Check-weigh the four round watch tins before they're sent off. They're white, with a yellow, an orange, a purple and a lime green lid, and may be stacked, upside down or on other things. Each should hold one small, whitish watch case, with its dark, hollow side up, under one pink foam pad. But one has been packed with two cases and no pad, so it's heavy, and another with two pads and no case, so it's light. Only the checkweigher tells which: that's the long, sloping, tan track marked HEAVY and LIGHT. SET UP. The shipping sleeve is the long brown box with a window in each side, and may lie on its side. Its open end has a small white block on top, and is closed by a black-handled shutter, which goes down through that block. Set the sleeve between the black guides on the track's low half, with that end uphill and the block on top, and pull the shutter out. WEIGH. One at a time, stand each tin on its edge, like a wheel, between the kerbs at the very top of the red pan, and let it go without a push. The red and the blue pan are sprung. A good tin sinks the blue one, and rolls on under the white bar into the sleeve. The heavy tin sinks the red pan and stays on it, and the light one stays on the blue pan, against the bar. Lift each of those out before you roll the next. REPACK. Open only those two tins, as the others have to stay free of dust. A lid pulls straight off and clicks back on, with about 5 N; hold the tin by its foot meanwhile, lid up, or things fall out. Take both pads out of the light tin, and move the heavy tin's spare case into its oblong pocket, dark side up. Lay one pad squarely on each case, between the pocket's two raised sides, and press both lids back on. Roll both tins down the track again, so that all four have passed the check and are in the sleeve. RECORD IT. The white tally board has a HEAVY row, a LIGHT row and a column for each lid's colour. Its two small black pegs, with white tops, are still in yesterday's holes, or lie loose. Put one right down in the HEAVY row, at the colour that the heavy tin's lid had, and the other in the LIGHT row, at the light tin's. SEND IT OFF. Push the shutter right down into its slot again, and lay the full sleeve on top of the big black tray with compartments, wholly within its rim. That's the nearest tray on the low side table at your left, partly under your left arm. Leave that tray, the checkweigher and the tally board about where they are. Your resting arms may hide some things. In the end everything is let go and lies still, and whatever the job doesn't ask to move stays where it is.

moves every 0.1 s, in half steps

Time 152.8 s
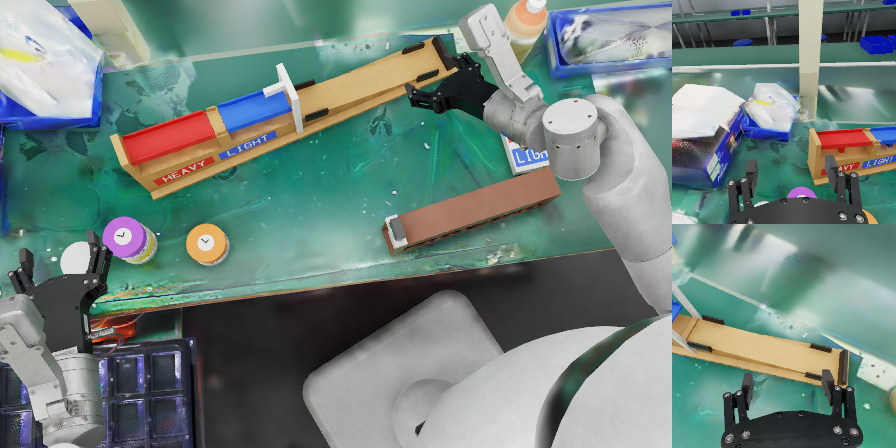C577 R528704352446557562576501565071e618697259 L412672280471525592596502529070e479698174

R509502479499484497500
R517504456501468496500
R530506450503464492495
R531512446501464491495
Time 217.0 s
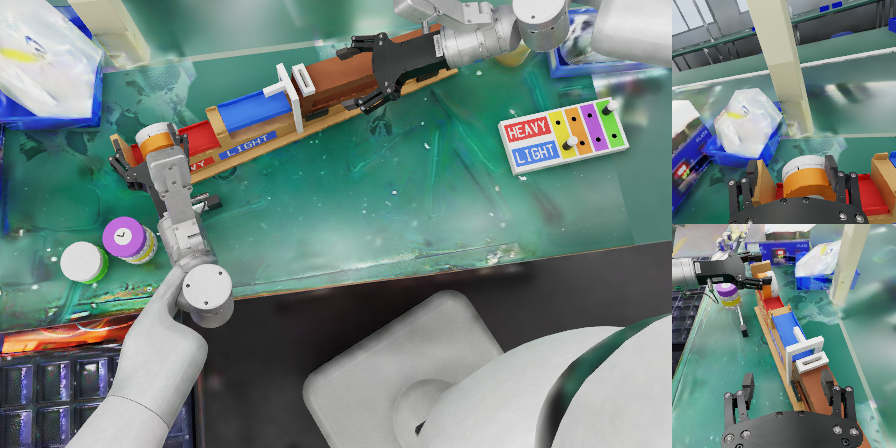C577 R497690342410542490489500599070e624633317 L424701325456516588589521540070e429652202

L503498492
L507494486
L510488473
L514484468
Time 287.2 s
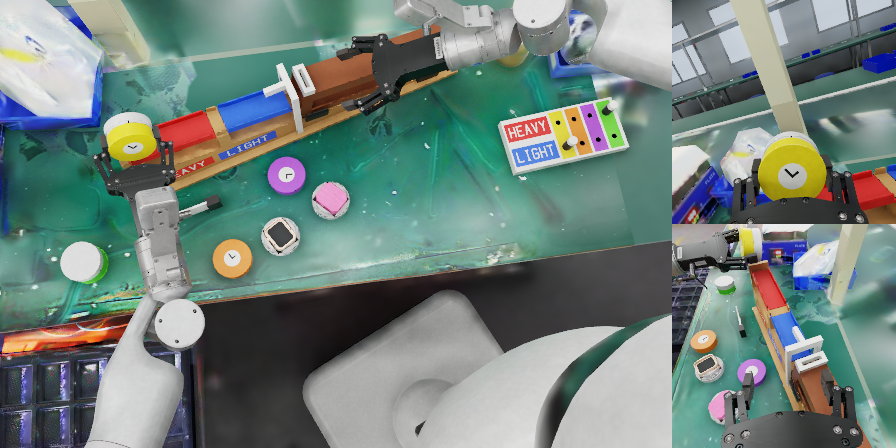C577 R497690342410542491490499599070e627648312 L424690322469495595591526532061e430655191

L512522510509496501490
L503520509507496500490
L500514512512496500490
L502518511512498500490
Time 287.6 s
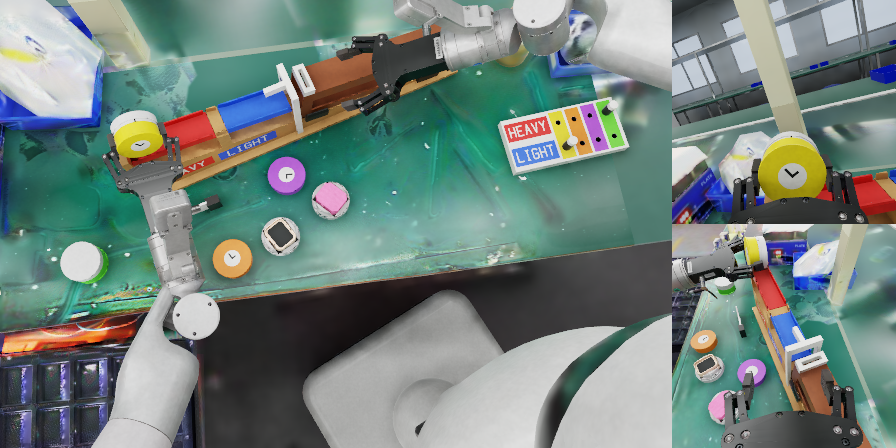C577 R497690342410542491490499599070e627648312 L424693324466487593590524536061e432660196

L501516510509498501490
L499514509507496500490
L501510510509496501490
L501510510509496501490
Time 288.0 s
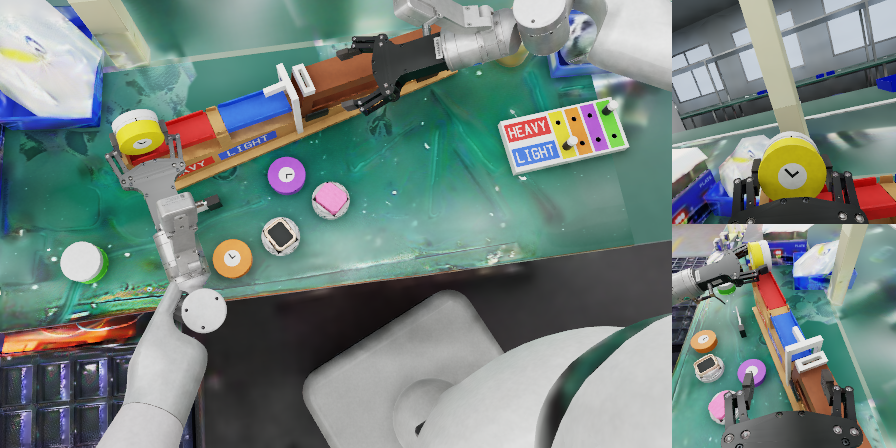C577 R497690342410542491490499599070e627648312 L424695325464481591589522540061e434664200

L500508507506498499490
L502504504
hold
hold
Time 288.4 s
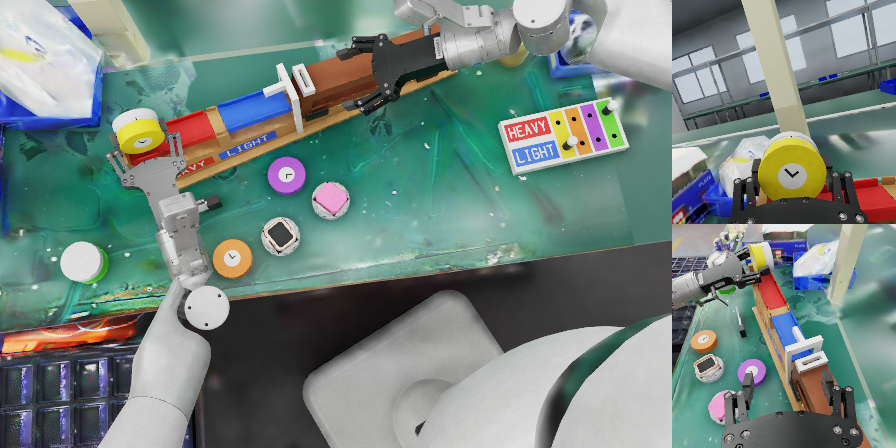C577 R497690342410542491490499599070e627648312 L424696326463480591589521541061e435666202

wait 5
L503504499
L507510497
L506508499
L503510499
L501512498
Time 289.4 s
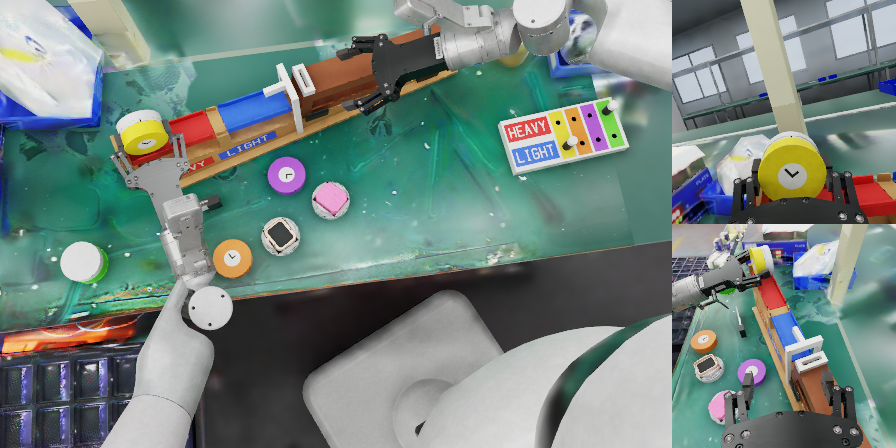C577 R497690342410542491490499599070e627648312 L425698326463480591589520541061e436667202

L501512498
L503514499
L502514501
L503510499
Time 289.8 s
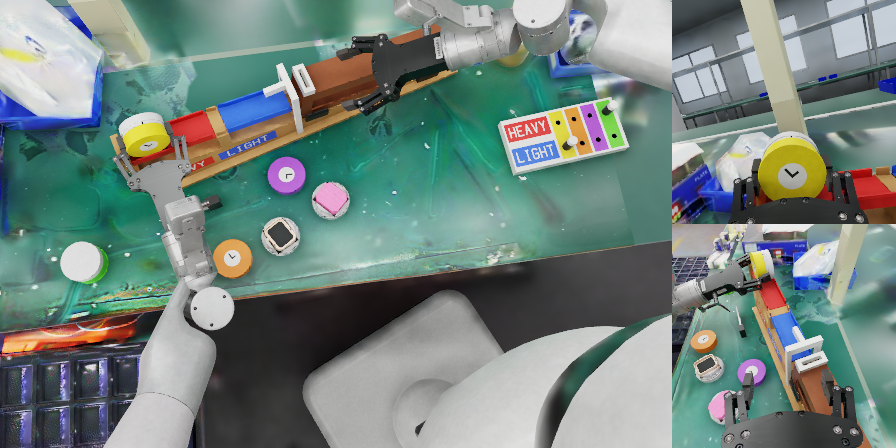C577 R497690342410542491490499599070e627648312 L425700326463480591589520541061e437668203

L501504498
hold
hold
L501502498499500502514
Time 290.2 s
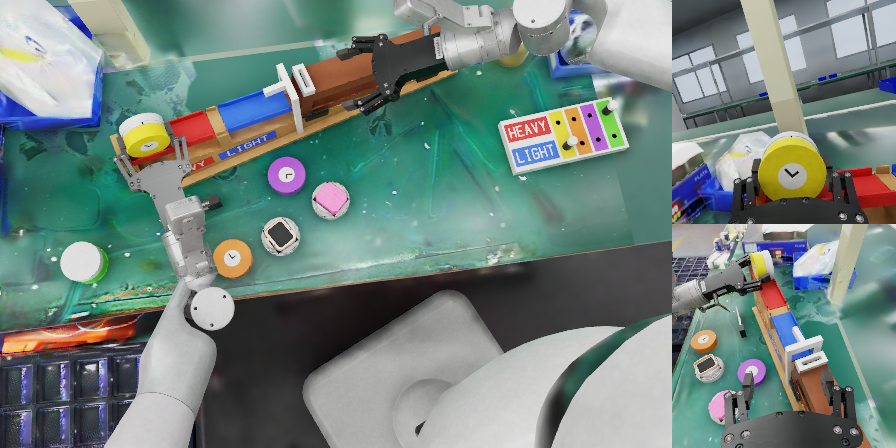C577 R497690342410542491490499599070e627648312 L425700326463480591589521541061e437668203

L501502498499500502511
L500502500500500500508
hold
hold
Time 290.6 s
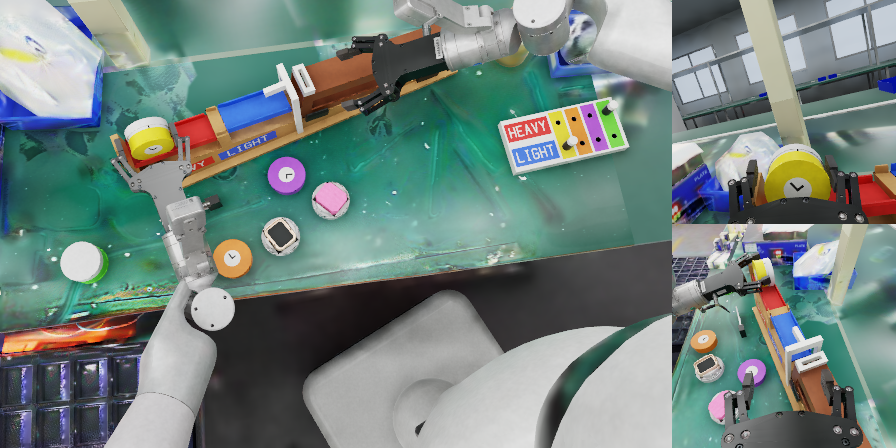C577 R497690342410542491490499599070e627648312 L425700326463480591589521541070e437668203

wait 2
L503498492
L507494486
L512488474
L514486468
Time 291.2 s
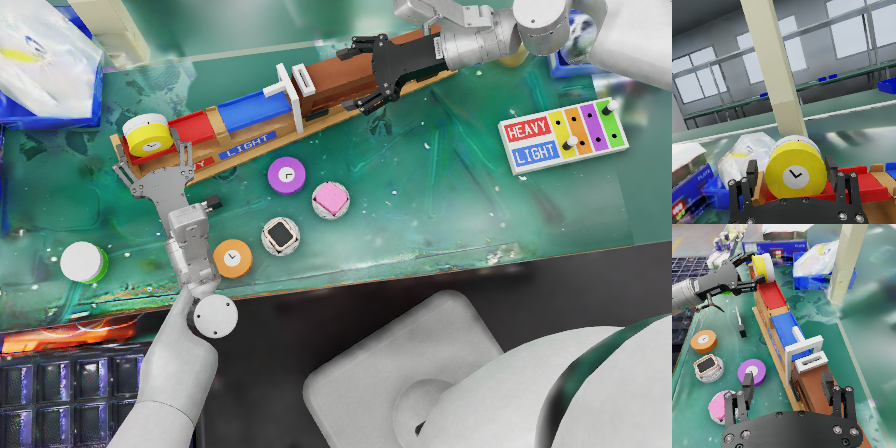C577 R497690342410542491490499599070e627648312 L426698323463480591589521541070e436667200

L517482459
L522478452
L517484463488510497500
L511492479475518491500
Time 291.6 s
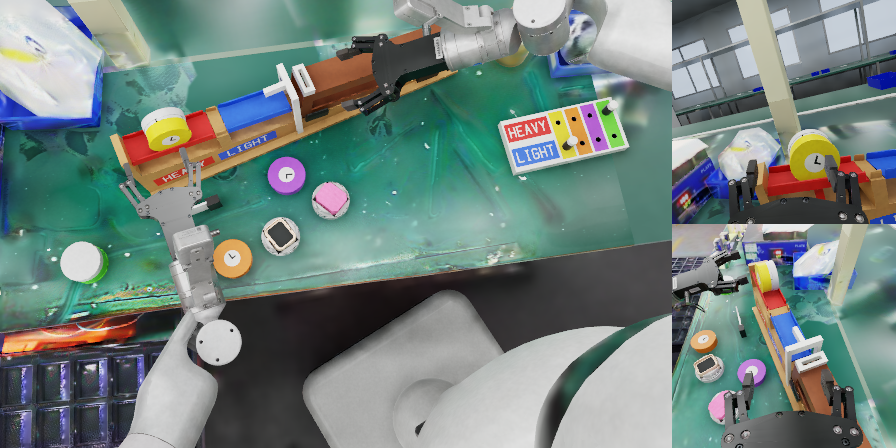C577 R497690342410542491490499599070e627648312 L430696315467487593591521535070e433661191

L503486485473518490500
L507482486473518490500e487448444
L505484484473520490500e493452445
L503480485475520491500
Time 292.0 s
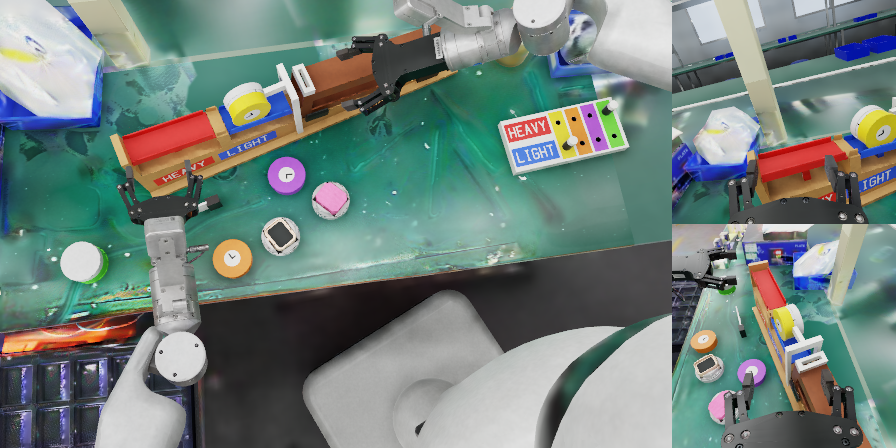C577 R497690342410542491490499599070e627648312 L432696312481510598597518517070e430650180

L502480487475518491500
L503478488475518491500
L502478487475520491500
L500478488475520491500
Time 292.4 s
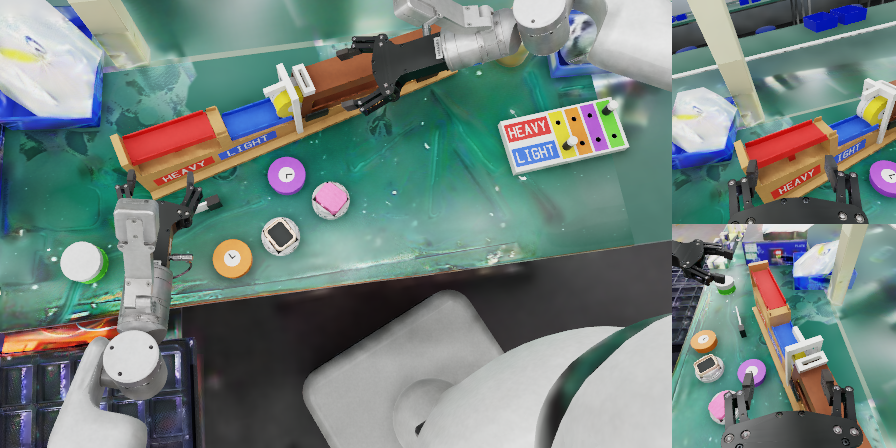C577 R497690342410542491490499599070e627648312 L434695308497532595599512499070e429642174

L499478490477516492500
L501480491480514494500
L499482494484512495500
L497484493484512495500
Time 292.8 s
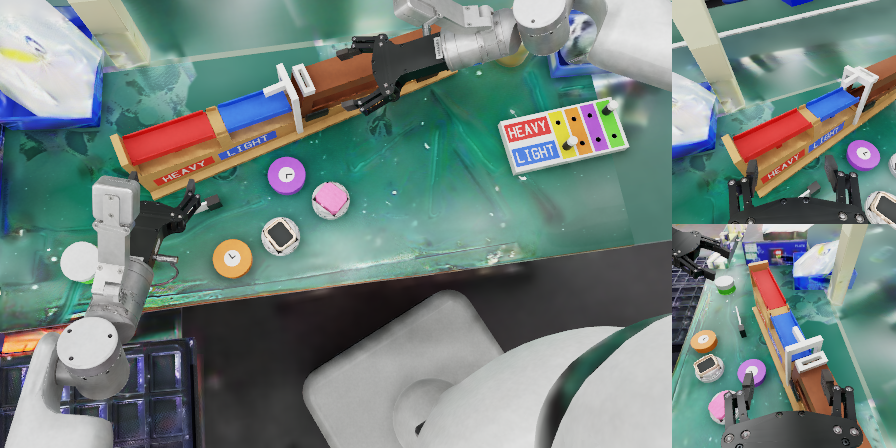C577 R497690342410542491490499599070e627648312 L435693306509546588599505487070e429638172

L498486492481514492500
L497484493484510495500
L496484502494504498500
L499490504
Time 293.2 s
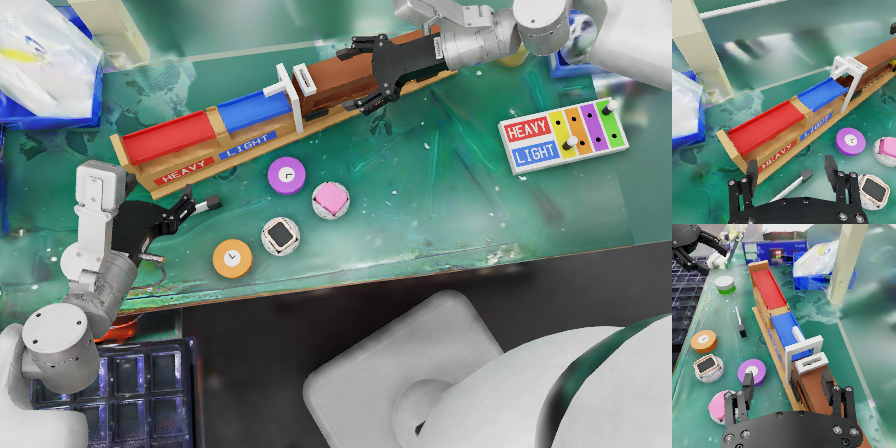C577 R497690342410542491490499599070e627648312 L434692304515554583598501482070e429637173

L501496503
L501496503
L502496501
L502496501
L502496501
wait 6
L479512491486500503500
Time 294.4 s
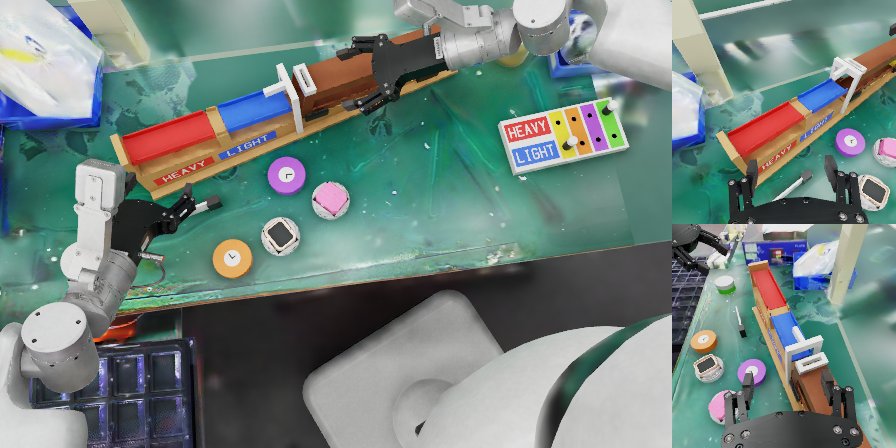C577 R497690342410542491490499599070e627648312 L434692304516555582598500481070e429637174

L460526481471498505500
L442528479470496506500
L439530479474498507500
L444530480478498505500
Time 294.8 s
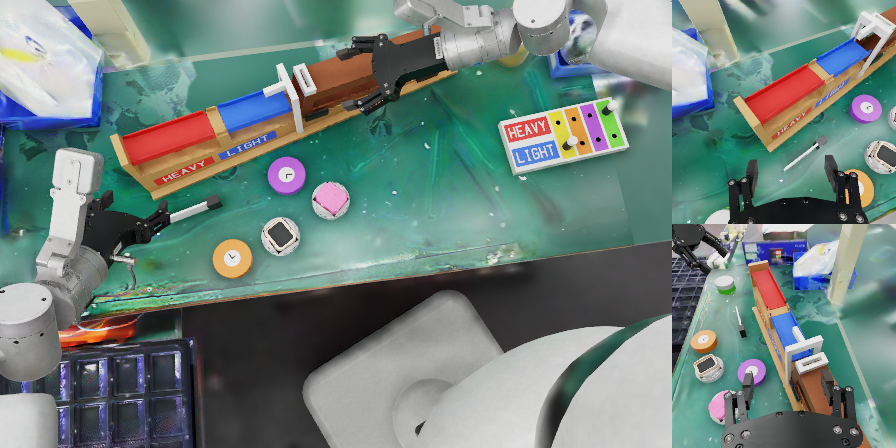C577 R497690342410542491490499599070e627648312 L424698299512571569598500482070e428636177

L448534478476498504500
L443538474475498505500
L447534479478498505500
L448536478475498505500
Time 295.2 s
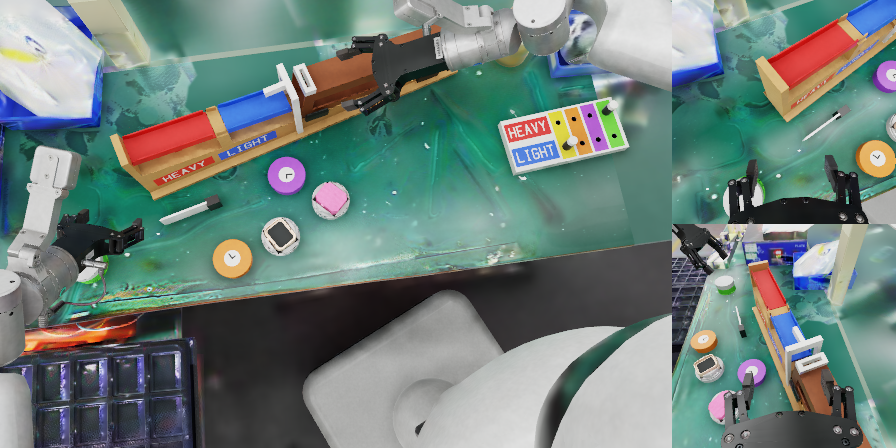C577 R497690342410542491490499599070e627648312 L413705294510582556599500483070e427636183

L446540477472498506500
L449534479478498505500e498508537
L449536479478498505500e498510539
L450542477476496504500
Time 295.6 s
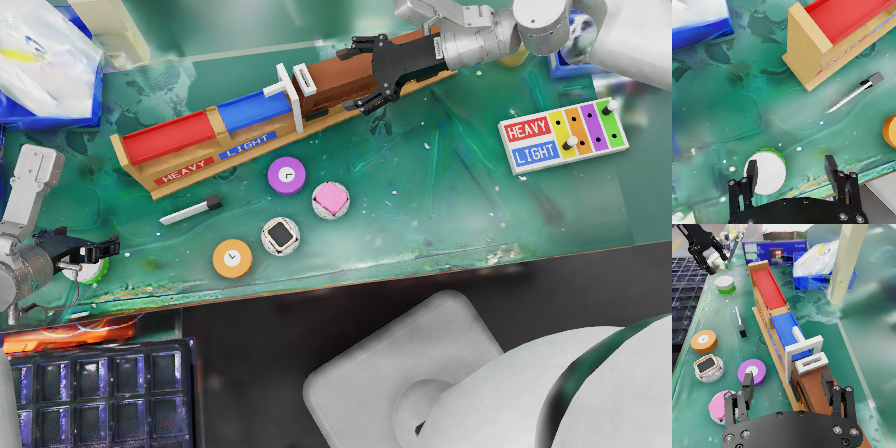C577 R497690342410542491490499599070e627648312 L403712290506591541599500484070e426637190

L457540479476498504500
L472524489486498503500
L478522493489498502500
L480526490489498502500
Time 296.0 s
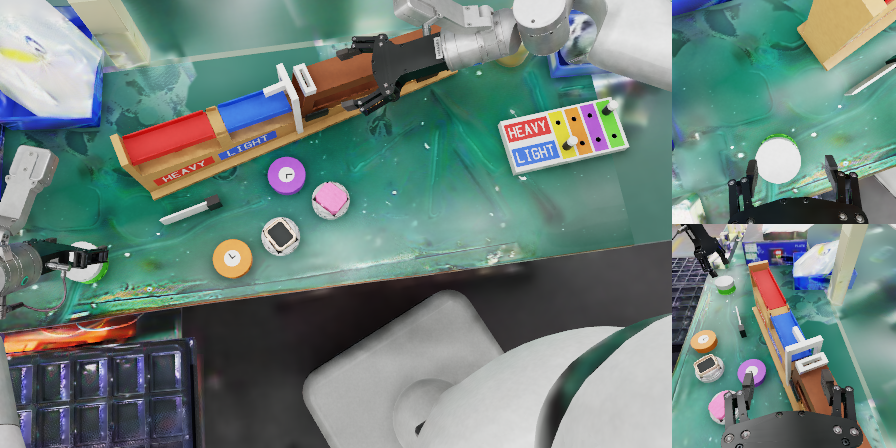C577 R497690342410542491490499599070e627648312 L398718287505595532599500485070e426637197

L482526491488500504500
L485522490489500502500
L488518492492500502500
L487516494493498503500
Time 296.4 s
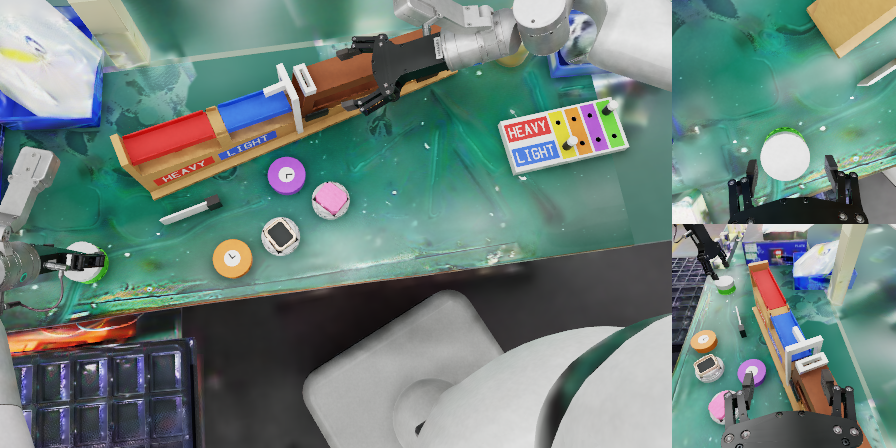C577 R497690342410542491490499599070e627648312 L395721286503597526599501485070e426637201

L489514495494498501500
L490514493493500500500
L491514492492500502500
L492512495
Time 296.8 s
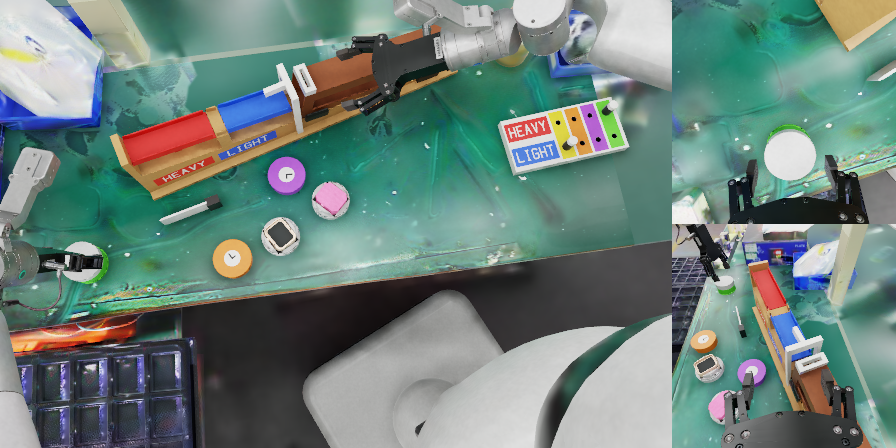C577 R497690342410542491490499599070e627648312 L394723285503598522599500485070e427637204

L495508497
L496504495
L498504496
L498504496
L498504496
L499504497
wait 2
L501516498
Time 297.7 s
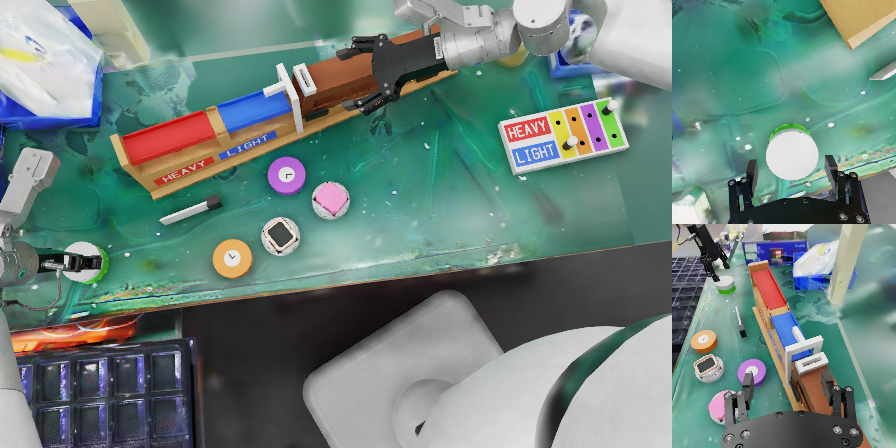C577 R497690342410542491490499599070e627648312 L393724285502598521599501485070e427638205

L506528499
L507534500
L503528502
L501524503
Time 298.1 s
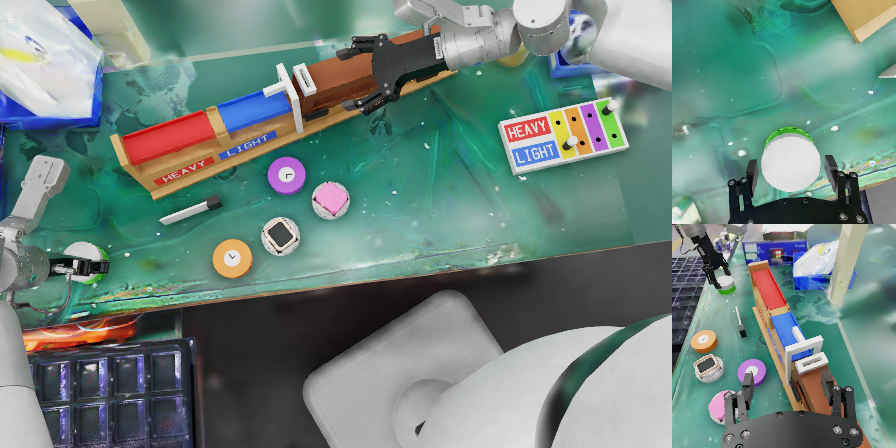C577 R497690342410542491490499599070e627648312 L394730284502598521599501485070e427640206

L501518503
L502514501
L501514503
L501512503
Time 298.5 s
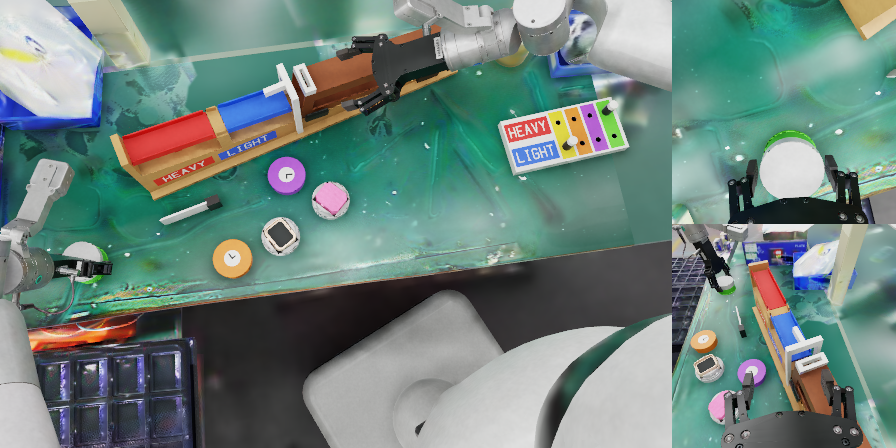C577 R497690342410542491490499599070e627648312 L394734284502598521599501485070e428642207

L501512503
L501510503
L501506503500500500480
L501502503500500500480
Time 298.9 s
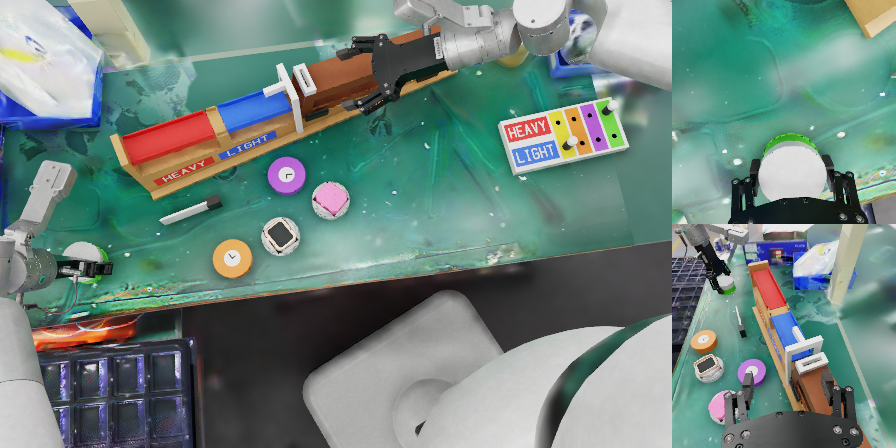C577 R497690342410542491490499599070e627648312 L394735285502598521599501485062e428643207

L501500503500500500487
L502498501500500500490
L502498501500500500490
L500500500500500500490
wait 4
L500492500
L500486500
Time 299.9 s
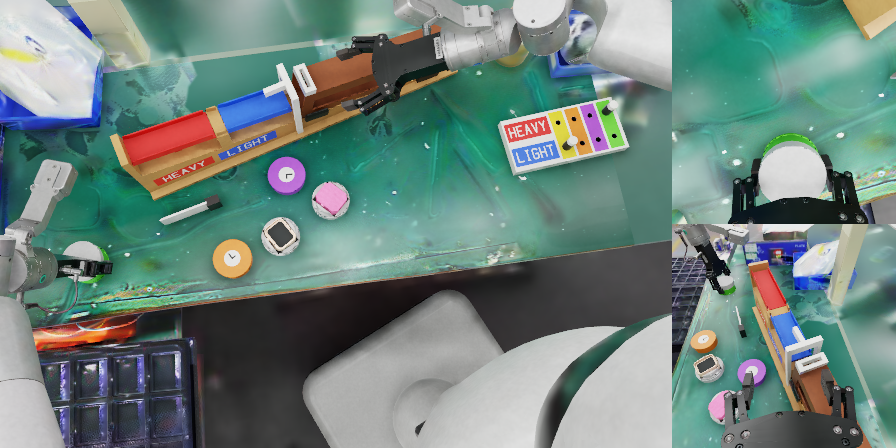C577 R497690342410542491490499599070e627648312 L394735285502598520599501485061e428642207

L499474502
L497468501
L499448504517496504490
L502432508533494507490
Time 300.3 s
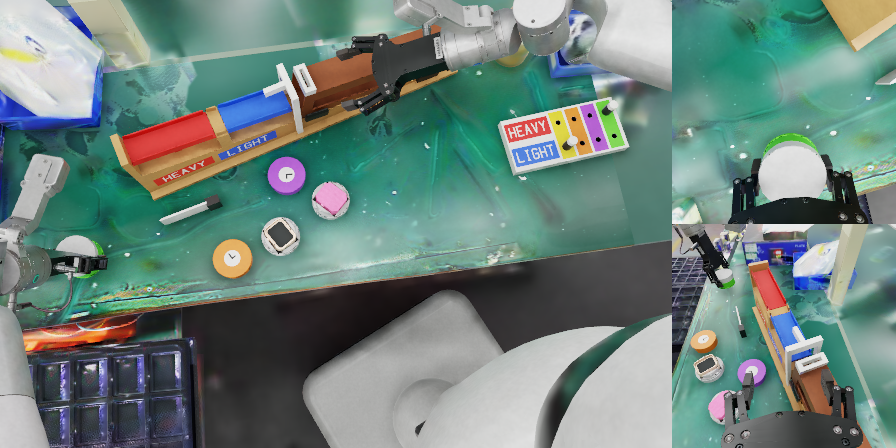C577 R497690342410542491490499599070e627648312 L394727286500596528599504487061e427640201

L506424509539492509490
L514428512538494508490
L516428515538494508490
L513430516537494510490
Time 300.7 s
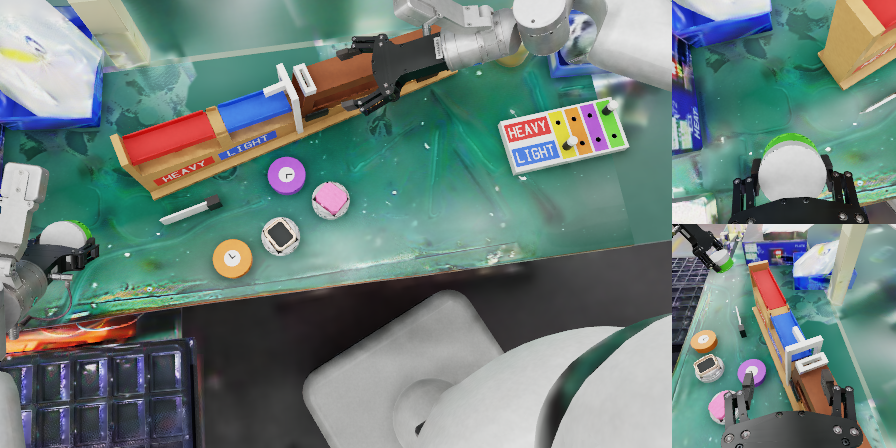C577 R497690342410542491490499599070e627648312 L396711290492584553599513494061e427639182

L515432517537494510490
L517432518538494508490
L520434520538494508490
L524438525537492510490e513504458
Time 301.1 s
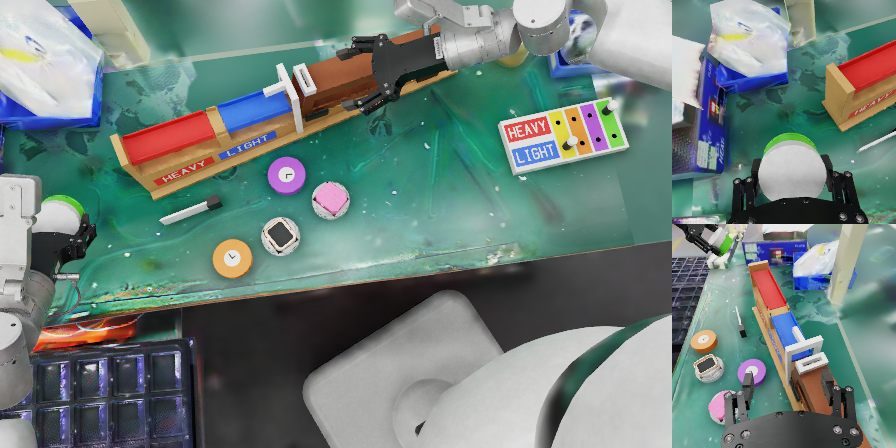C577 R497690342410542491490499599070e627648312 L399697295483565574598521504061e429637172

L531446532537492510490e510508473
L537456539536494507490
L543472545536494507490
L545480551538494508490
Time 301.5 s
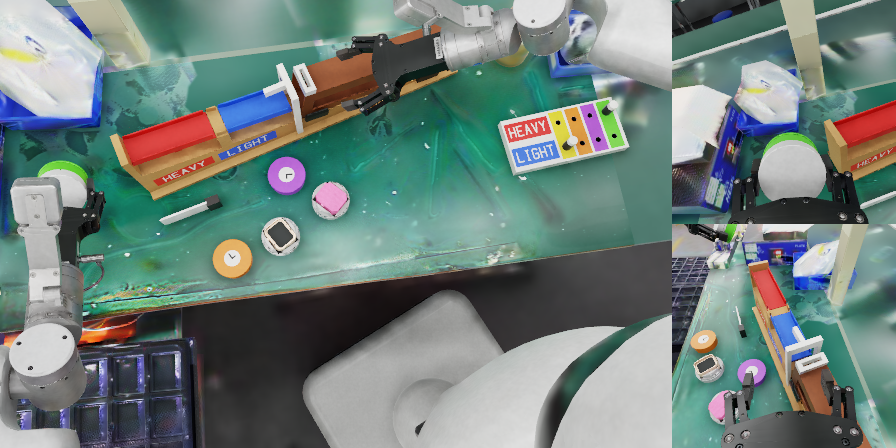C577 R497690342410542491490499599070e627648312 L405687304474540588595525517061e430640170

L555498555536496507490
L555508555534496506490
L537512531519498503490
L536516529519496503490
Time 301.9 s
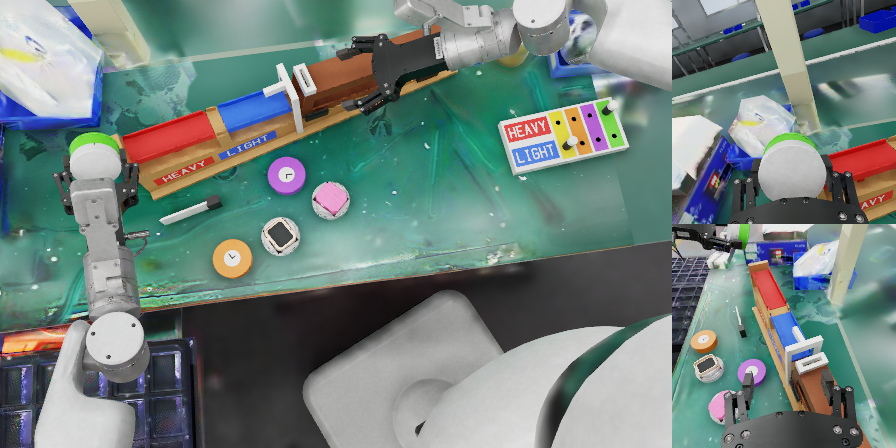C577 R497690342410542491490499599070e627648312 L413686313470519593593525525061e430648176

L540508541531494508490
L542518530519500503490
L530524520516498501490e515552529
L525520521523494505490e519560534
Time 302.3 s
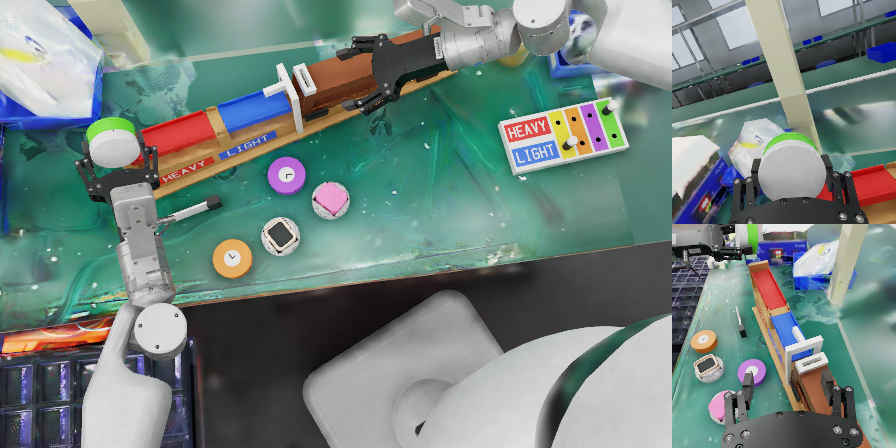C577 R497690342410542491490499599070e627648312 L420688319467501594591525532061e432657183

L537530524522496503490
L520520513512498500490
L508520513509498501490
L498516513512496503490
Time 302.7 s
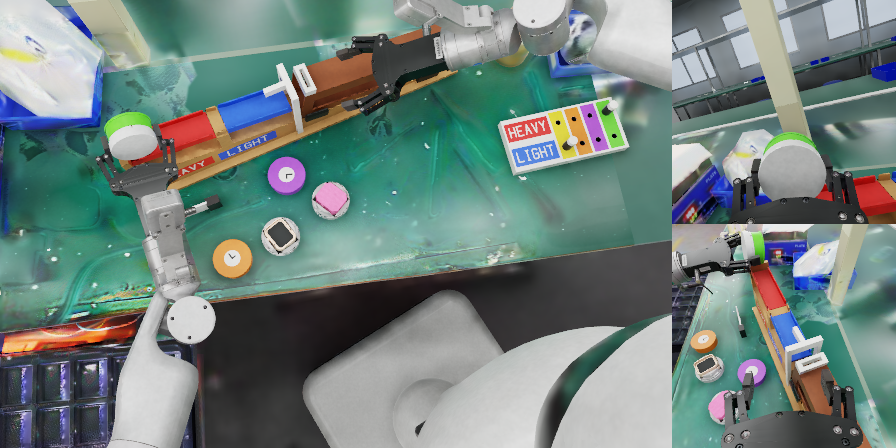C577 R497690342410542491490499599070e627648312 L423691322465490593590523536061e435665189

L503522514511498502490
L501518513509498501490
L501514510506498502490
L501514510506498502490
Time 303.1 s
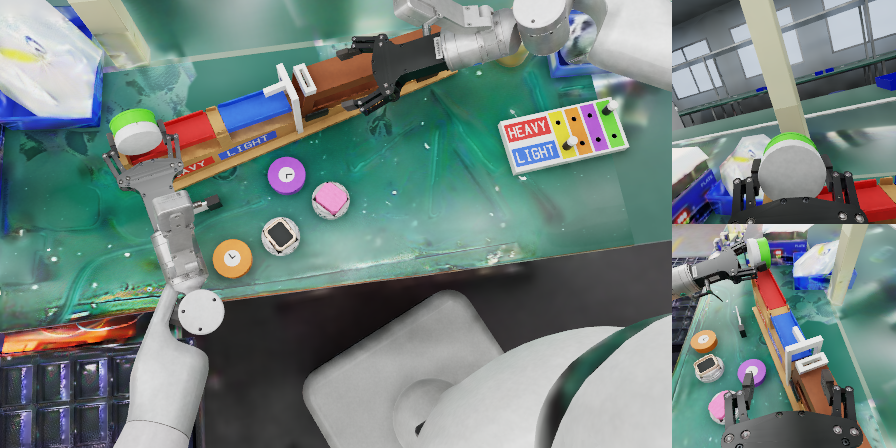C577 R497690342410542491490499599070e627648312 L424694325464483592590522539061e437670194

L499514509506498502490
L502514508506498502490
L501510506
L501506503
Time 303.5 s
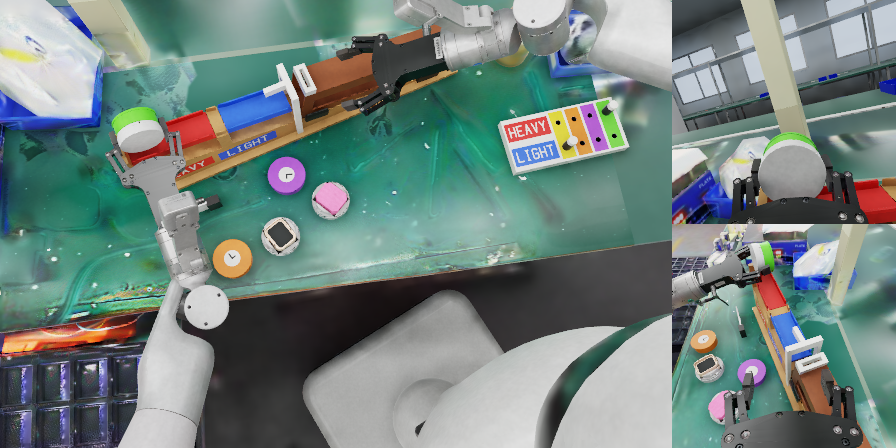C577 R497690342410542491490499599070e627648312 L424696326463480591589521541061e439672197

hold
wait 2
L506506499
L507512497
L507512497
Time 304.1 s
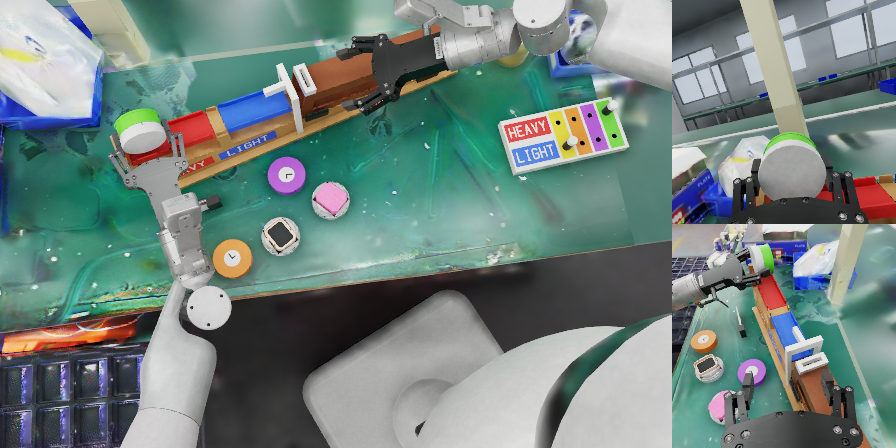C577 R497690342410542491490499599070e627648312 L424697326463480591589521541061e439673197

L503512499
L500512500
L501514498
L503514499
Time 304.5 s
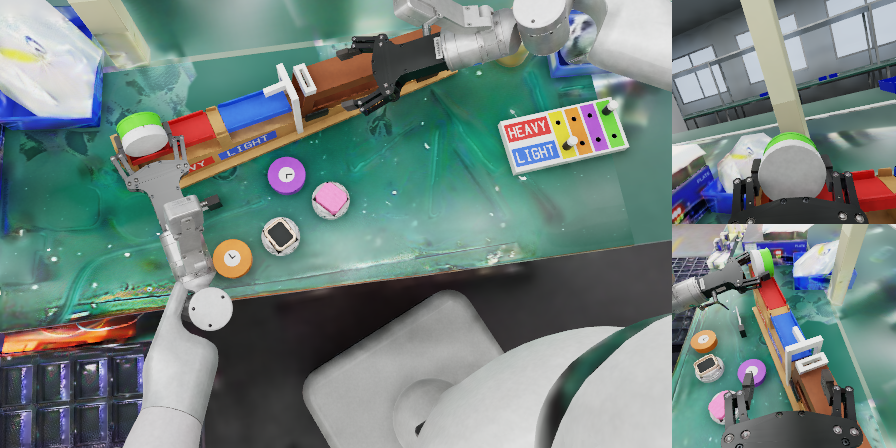C577 R497690342410542491490499599070e627648312 L424699326463480591589521541061e440674198

L502514501
L500510500
L501504498
hold
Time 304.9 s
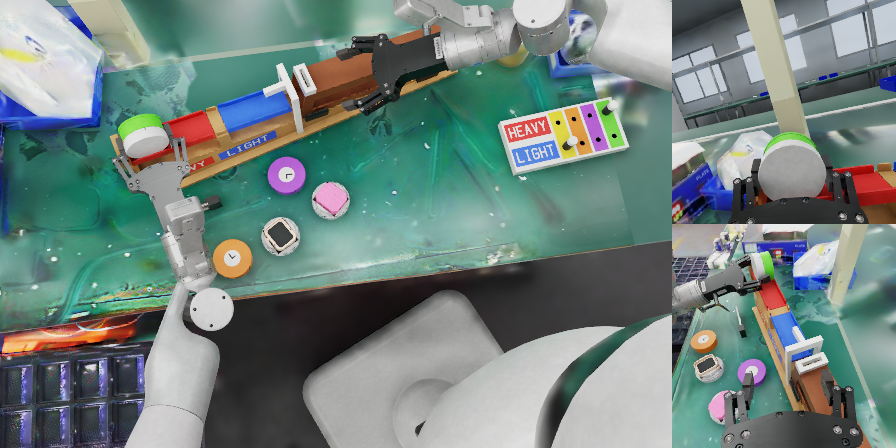C577 R497690342410542491490499599070e627648312 L424700326463480591589521541061e441674198

hold
hold
L502500501501502498514
L502500501501500498510
L500502500500500500508
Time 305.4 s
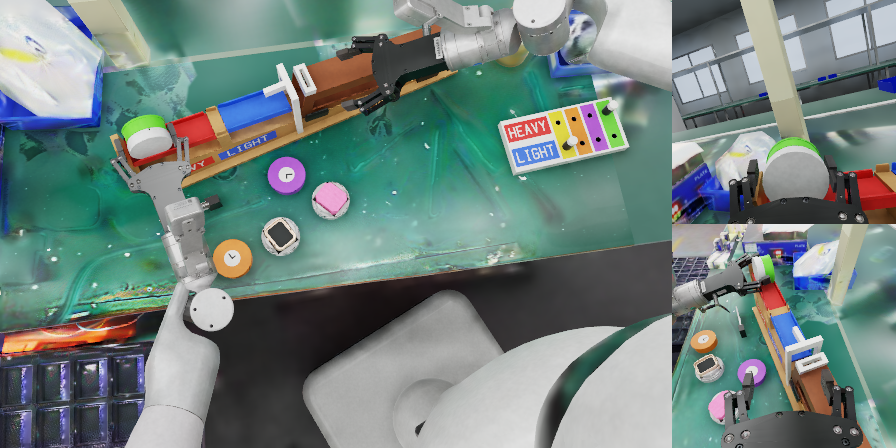C577 R497690342410542491490499599070e627648312 L424700326463480591589521541069e441674198

hold
hold
hold
hold
L503498492
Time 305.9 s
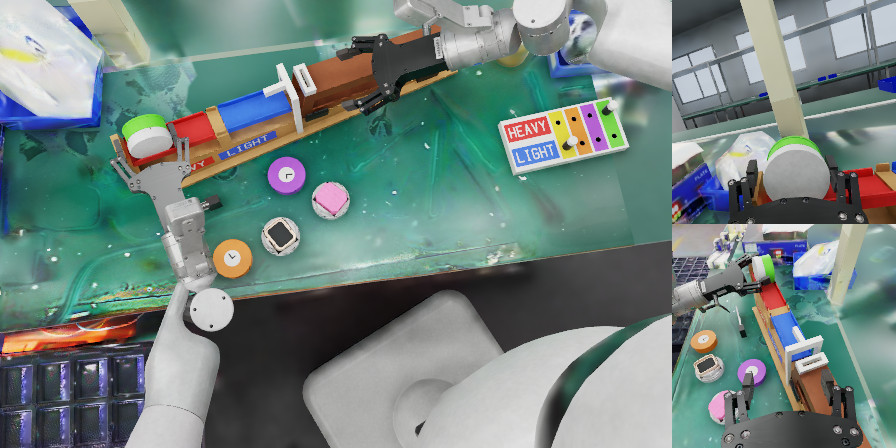C577 R497690342410542491490499599070e627648312 L425700326464480591589521540070e440674197

L506494487
L509488475
L512484467
L517482456
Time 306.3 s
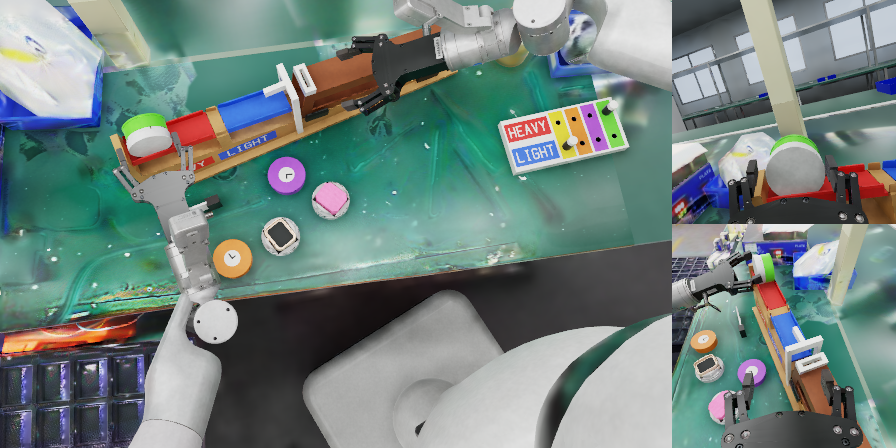C577 R497690342410542491490499599070e627648312 L427698321464479591589521540070e439672193

L520478451
L515486462489508495500
L510492478475516491500
L504488483472518491500
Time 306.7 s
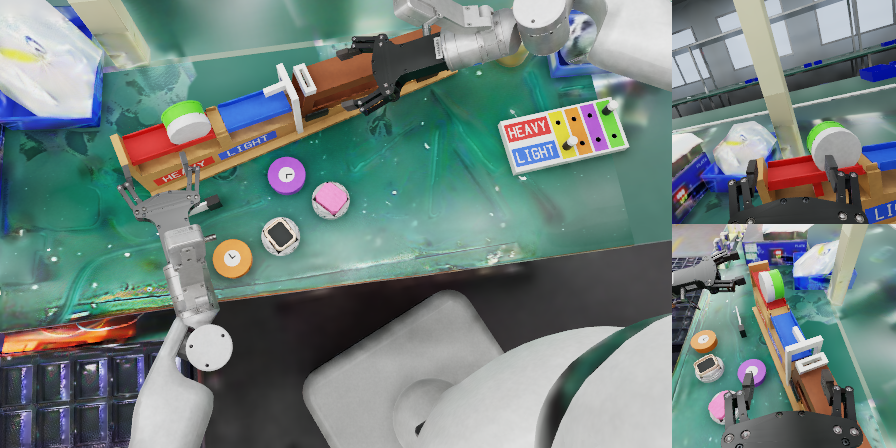C577 R497690342410542491490499599070e627648312 L430697314470493595593520531070e435664183

L504480486475520491500
L504484486473520490500
L503482485472518491500
L502478487474518492500e494454462
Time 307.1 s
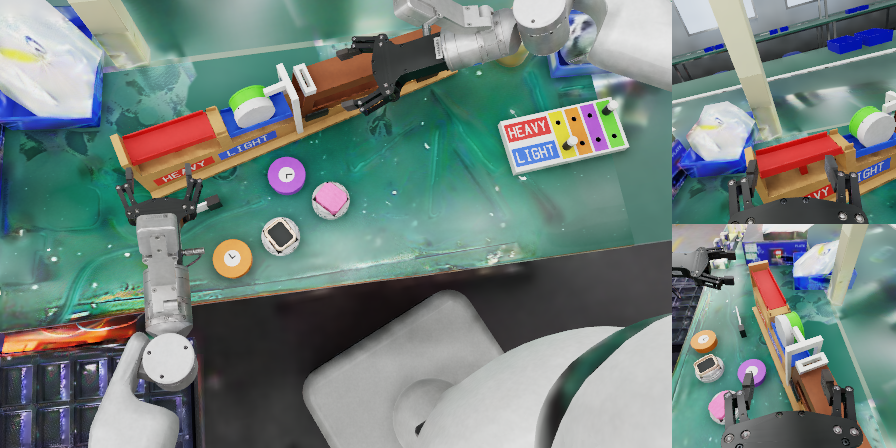C577 R497690342410542491490499599070e627648312 L432696311485515598598517513070e432652176

L502478487475518491500e497460467
L500480486473518490500
L502482487473520490500
L500476488475518491500
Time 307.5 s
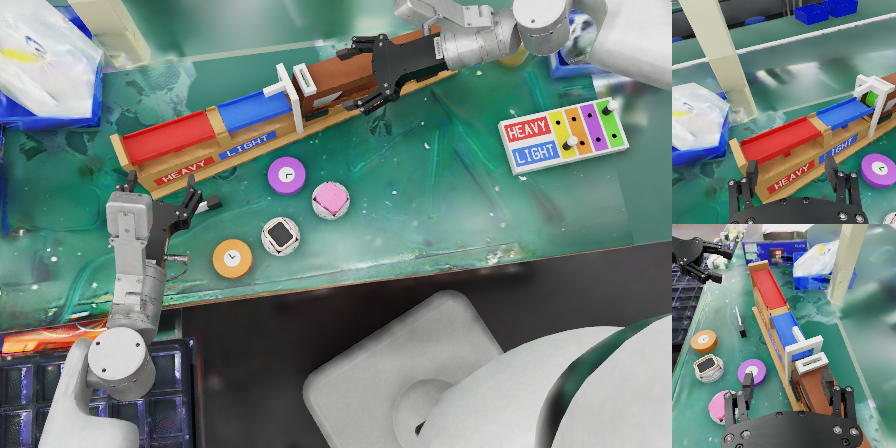C577 R497690342410542491490499599070e627648312 L434695308501537593599509495070e431645171

L499478487475518491500
L498478489475518491500
L495480490475518491500
L495482497488510497500
